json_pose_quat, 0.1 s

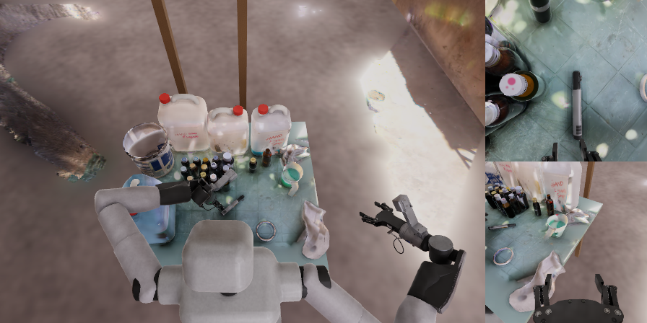R 264 -522 300, 70 42 -58, 51 -86 -2, 70. L 376 78 80, 14 -17 -98, -73 -69 1, 36. Camera -81 -38 1298, 49 0 -87, -1 -100 -1
{"right": {"position": [0.264, -0.522, 0.300], "rotation": [0.127, -0.858, -0.231, -0.440], "gripper": 0.070}, "left": {"position": [0.376, 0.078, 0.080], "rotation": [0.050, 0.913, -0.393, 0.097], "gripper": 0.036}}

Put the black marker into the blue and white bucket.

{"left": {"position": [0.371, 0.072, 0.074]}}
